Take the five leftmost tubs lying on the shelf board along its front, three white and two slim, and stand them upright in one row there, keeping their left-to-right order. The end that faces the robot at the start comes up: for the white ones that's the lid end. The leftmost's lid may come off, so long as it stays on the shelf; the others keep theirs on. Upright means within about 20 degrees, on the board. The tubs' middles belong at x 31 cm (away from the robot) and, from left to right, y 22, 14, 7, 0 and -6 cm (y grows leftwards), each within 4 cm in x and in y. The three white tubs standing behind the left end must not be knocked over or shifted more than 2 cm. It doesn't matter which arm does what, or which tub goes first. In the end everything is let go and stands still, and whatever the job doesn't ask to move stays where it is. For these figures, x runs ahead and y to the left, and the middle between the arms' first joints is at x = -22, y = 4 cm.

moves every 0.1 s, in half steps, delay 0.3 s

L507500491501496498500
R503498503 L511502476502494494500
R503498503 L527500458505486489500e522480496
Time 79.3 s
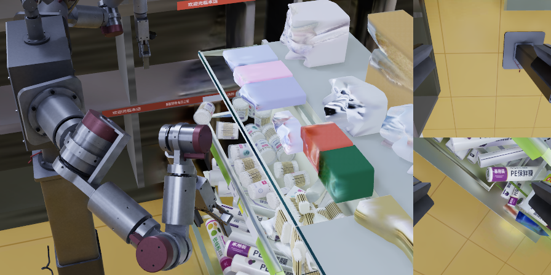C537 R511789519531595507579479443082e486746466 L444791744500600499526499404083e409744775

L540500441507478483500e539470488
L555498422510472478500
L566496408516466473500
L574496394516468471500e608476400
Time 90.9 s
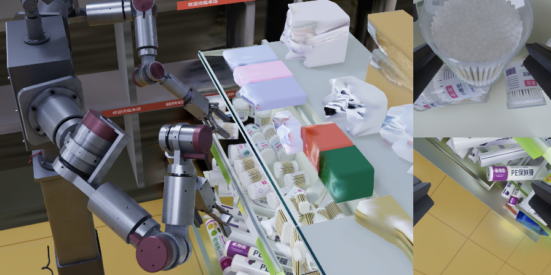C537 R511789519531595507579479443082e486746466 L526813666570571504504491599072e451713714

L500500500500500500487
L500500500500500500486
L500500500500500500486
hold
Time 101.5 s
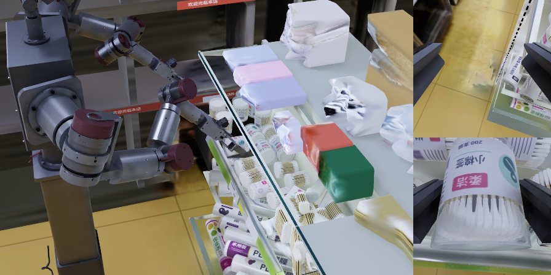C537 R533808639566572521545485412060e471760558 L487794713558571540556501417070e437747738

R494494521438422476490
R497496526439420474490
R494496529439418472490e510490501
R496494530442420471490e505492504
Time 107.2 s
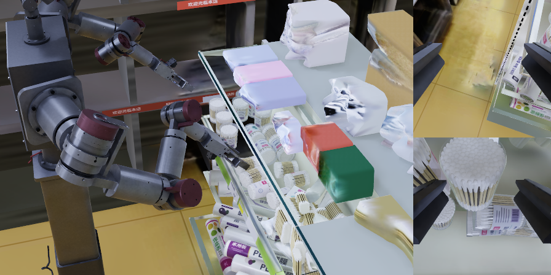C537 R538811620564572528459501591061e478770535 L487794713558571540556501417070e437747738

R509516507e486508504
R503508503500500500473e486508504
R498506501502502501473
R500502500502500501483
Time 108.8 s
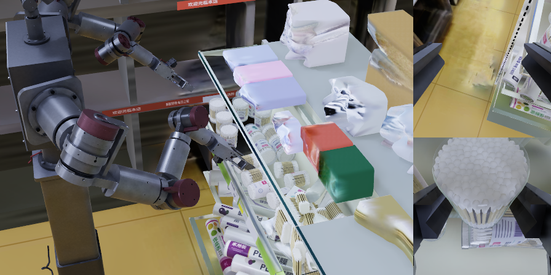C537 R540815623564571529458500591046e476771536 L487794713558571540556501417070e437747738

R480462505542542520490
R482476512551550527490
R487488517560558532490
R488498521561560534490
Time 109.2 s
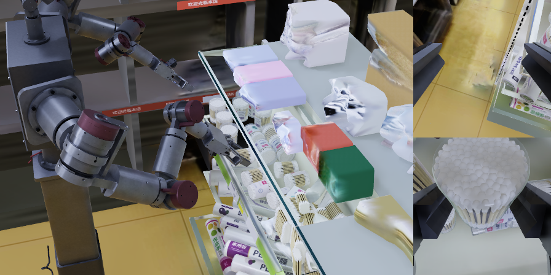C537 R537806622563571530480477595046e472772539 L487794713558571540556501417070e437747738

R487502525559560533490
R488502528559560533490
R485502529559558535490e477500516
R485504529558558537490e486498513
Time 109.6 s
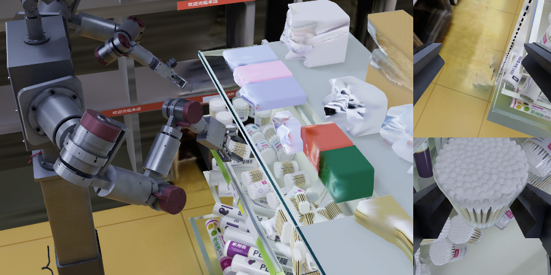C537 R535804626561571534532438572046e464774543 L487794713558571540556501417070e437747738

R492500527558560537490
R493498525558560537490
R489504524556558539490e482496512
R491508523555558541490e496498505
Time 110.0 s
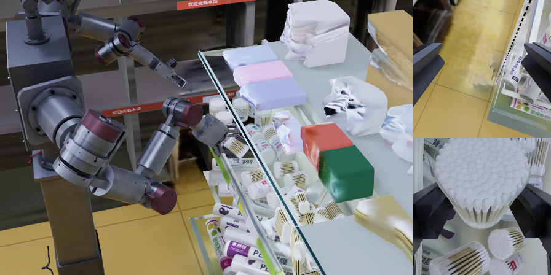C537 R533804632559571538573433514046e458774548 L487794713558571540556501417070e437747738

R497506518553558540490
R498510514550556537490
R494516515546552536490e490502499
R495520509534536528490e510506486
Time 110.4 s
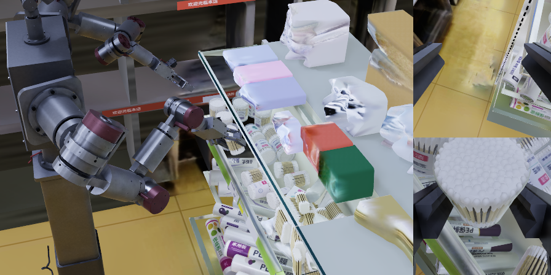C537 R532805636556572542581465453046e453773551 L487794713558571540556501417070e437747738

R503520503522522517490
R502520501512514510490
R498522499e522508481
R499516502e532508476
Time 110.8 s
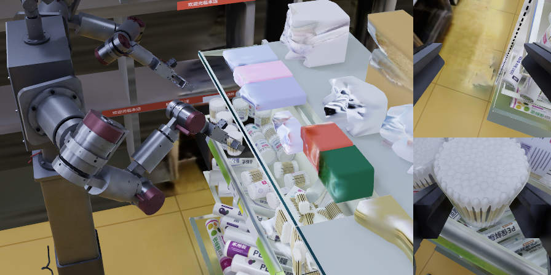C537 R532809638554571545566498425046e452774550 L487794713558571540556501417070e437747738

R505510497
R505504497
hold
hold
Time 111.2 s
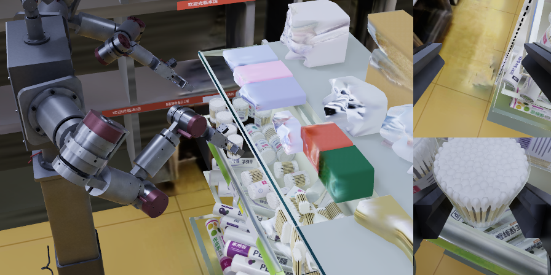C537 R531813639553571545565500424046e454775548 L487794713558571540556501417070e437747738

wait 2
R500504500
R500508500
R500506500500500500514
R500502500500500500514e512502493
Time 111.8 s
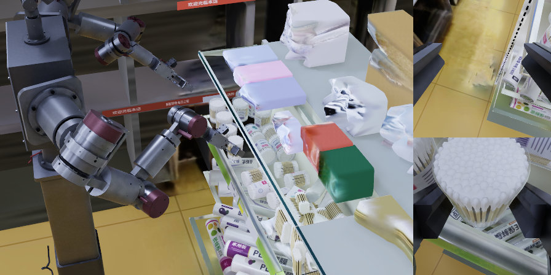C537 R531813639553572545565500424046e454775548 L487794713558571540556501417070e437747738

R500500500500500500510e512502493
hold
hold
hold
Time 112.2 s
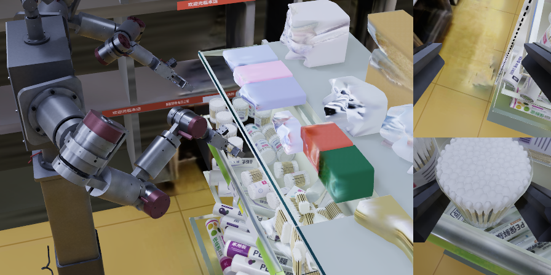C537 R531814639554571545565500424058e455775547 L487794713558571540556501417070e437747738

hold
R491490493
R483480487
R468456472
R454440458e510510478
R465442442500502500500e523510469
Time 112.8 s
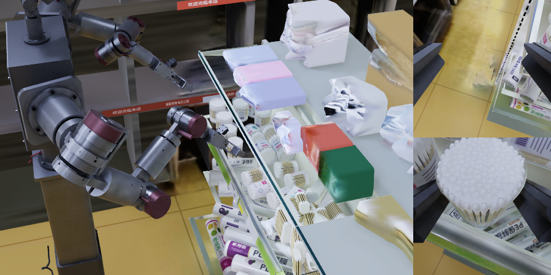C537 R530811637554571545564500424058e455776546 L487794713558571540556501417070e437747738

R487452428499504498500
R521474410501510498500
R546496397500512500500
R554504397498514499500e530512438
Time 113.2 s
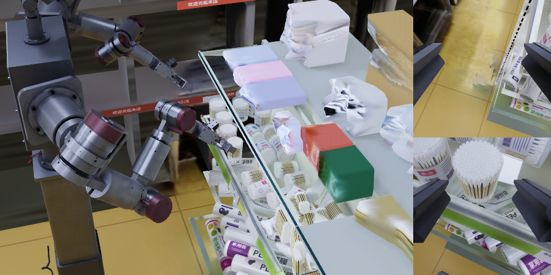C537 R523799626555571545563500423058e457778540 L487794713558571540556501417070e437747738

R552506405500514500500e530508438
R539504430498508499500
R523504455498506499500
R512502480
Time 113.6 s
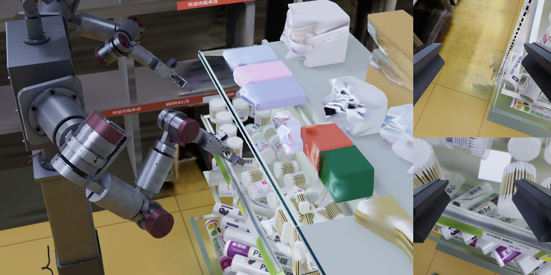C537 R533798606558571540556500417058e460780531 L487794713558571540556501417070e437747738

R501502496
hold
hold
hold
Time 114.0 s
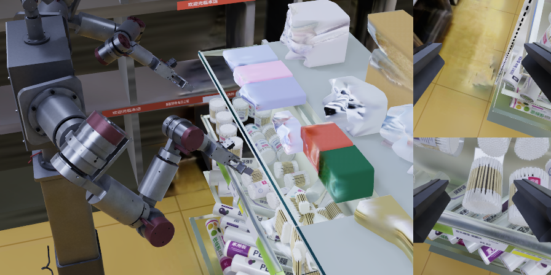C537 R536799600560571538554499416058e462781527 L487794713558571540556501417070e437747738

R507510506499504502500
R511522512499508502500
R514524516500514500500
R515524519500518500500
R517526519500512500500
R520528518
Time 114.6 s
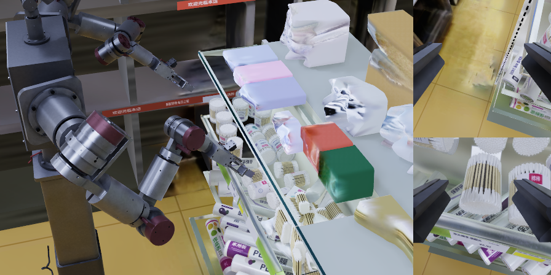C537 R538803601561572533548500412058e461780528 L487794713558571540556501417070e437747738

R521532514
R521534512
R518532509
R516528509
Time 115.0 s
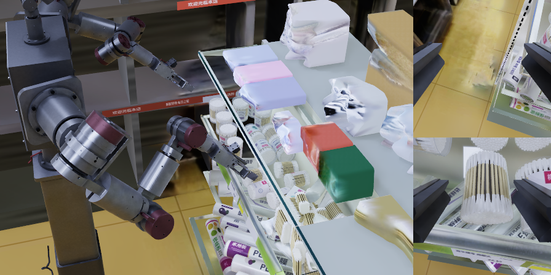C537 R542810605563572530543500410058e460780531 L487794713558571540556501417070e437747738

R513522506
R509518505
R505508504500500500475
R502502501500500500475
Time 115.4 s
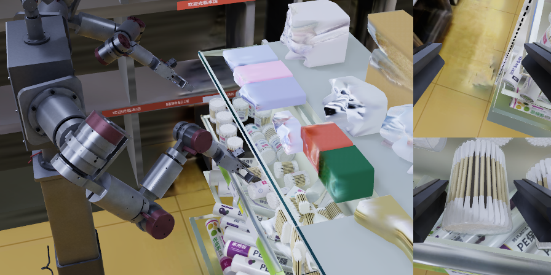C537 R545816607563572530543500410058e460780531 L487794713558571540556501417070e437747738

R500500500500500500485
R500500500500500500487
R500500500500500500487
R500500500500500500487
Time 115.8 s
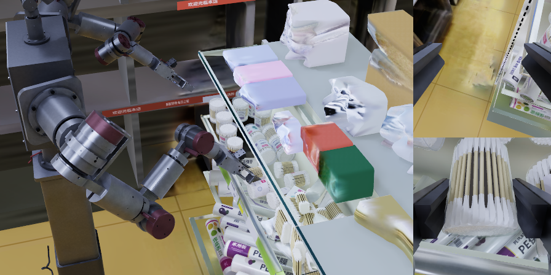C537 R546817607563572530543500410047e460780531 L487794713558571540556501417070e437747738

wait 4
R496492499502502501490
R494486498
R486472498493492496490
R480458496486484492490
R482456499471464485490
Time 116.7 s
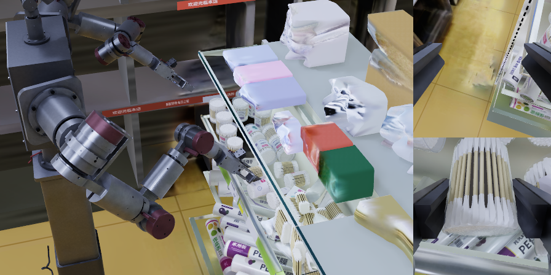C537 R546815607563572530542500409047e461780531 L487794713558571540556501417070e437747738

R482460503458446480490
R490472507449434473490
R494484513443426467490
R497492518439424466490
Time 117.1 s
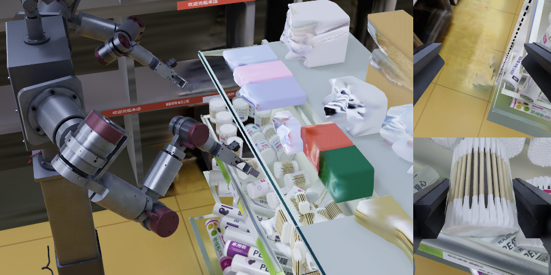C537 R541807607562572532564477427046e466778529 L487794713558571540556501417070e437747738

R498496520440422464490e570462474
R500494523441422465490e565460475
R498496522442422463490
R497496526444422461490
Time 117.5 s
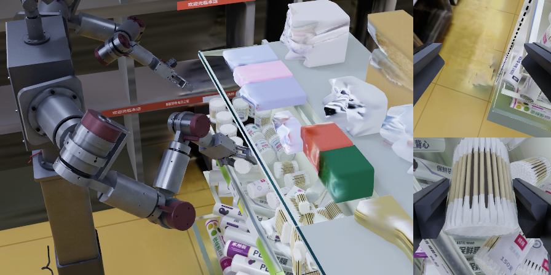C537 R538806611560572536578438493046e478773524 L487794713558571540556501417070e437747738

R497496524444424461490
R498496522443424459490
R498496522445422459490e525474499
R499500518446422457490e518482495
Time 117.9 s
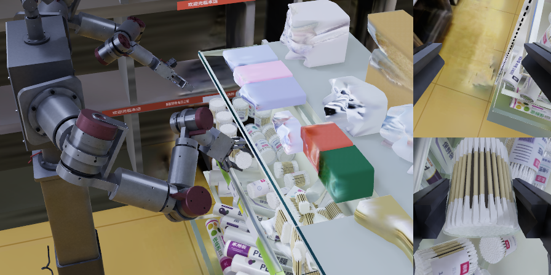C537 R537806616557572540540433563047e489765521 L487794713558571540556501417070e437747738

R496508515448424458490
R499510512451430459490
R501510511457434463490e513486491
R500516506468452472490e498504491
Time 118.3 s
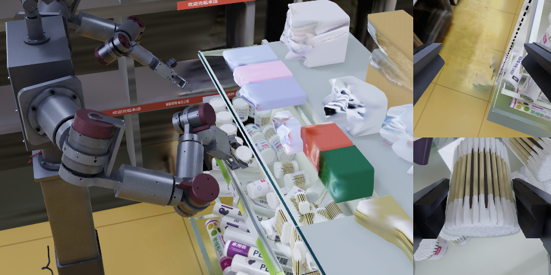C537 R536807620554572544472466590046e494760520 L487794713558571540556501417070e437747738

R499520502480470482490
R499522502488484490490
R500520500e477528500
R498516501e469538499
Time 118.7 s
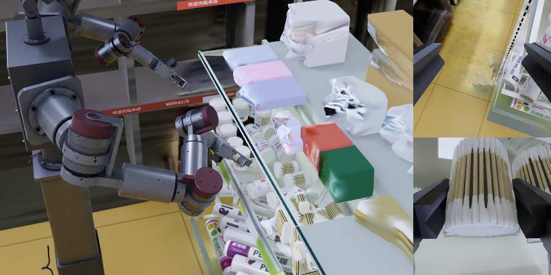C537 R536810622553571546435499576046e496758518 L487794713558571540556501417070e437747738

R496516501
R498510499
R498504499e492510500
R496502499e492508500
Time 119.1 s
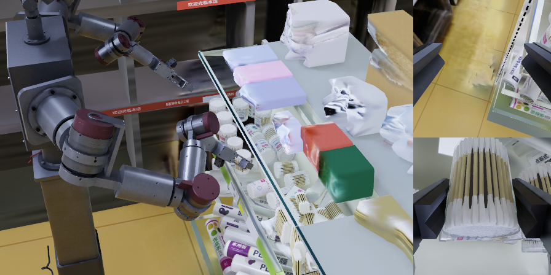C537 R537812622553570547434500575046e494761518 L487794713558571540556501417070e437747738

R496504499
R498504499
R498504499
R496504499
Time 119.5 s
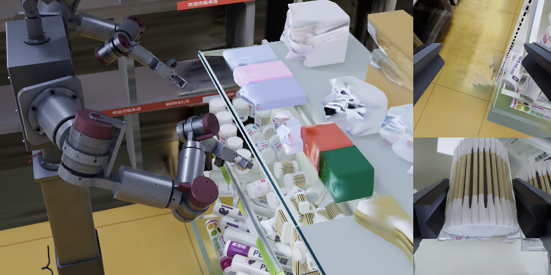C537 R537812622553570547434500575046e493762518 L487794713558571540556501417070e437747738

R496504499
R499504498500498500514
R499502498500498500513
R499504498499500502509
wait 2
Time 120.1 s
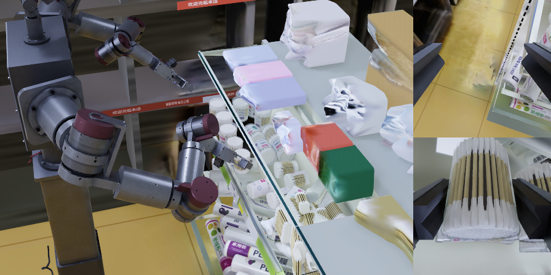C537 R536813622553571547433500574057e492763518 L487794713558571540556501417070e437747738

hold
R495492496
R488484490
R477466477
R466452465e486516490
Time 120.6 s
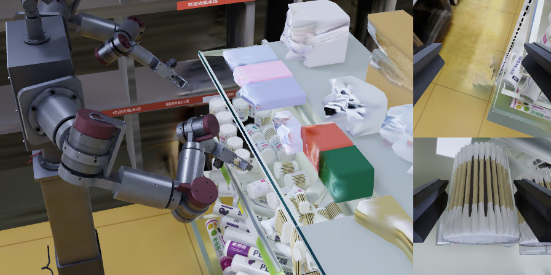C537 R535814622552571547433500574058e492763517 L487794713558571540556501417070e437747738

R457440446e485518481
R444432432
R459446409
R473460397
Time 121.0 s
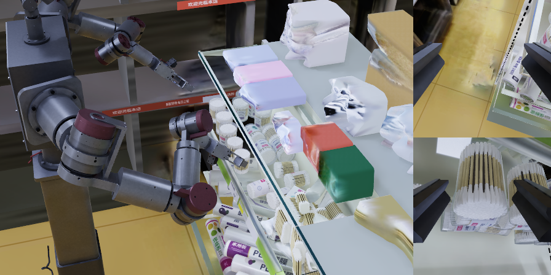C537 R528803615552571547433500574058e492763513 L487794713558571540556501417070e437747738

R491484402e488502420
R504502414e480504417
R505510439
R505508462
